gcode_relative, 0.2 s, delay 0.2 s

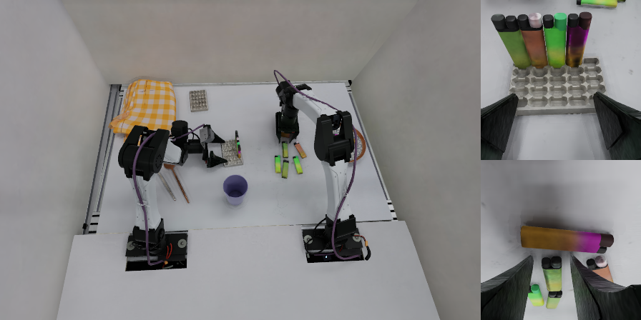R 418 -186 13, 2 0 -100, -7 -100 0, 40. L 362 74 27, 10 -98 -17, -99 -10 0, 90. Camera -153 38 917, 47 -3 -88, -4 -100 2

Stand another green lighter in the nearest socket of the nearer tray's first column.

T1 G91 G1 X0.0 Y0.0 Z0.0 A0.0 B0.0 C0.0 S8.1
T2 G91 G1 X0.0 Y0.0 Z0.0 A0.0 B0.0 C0.0 S89.6
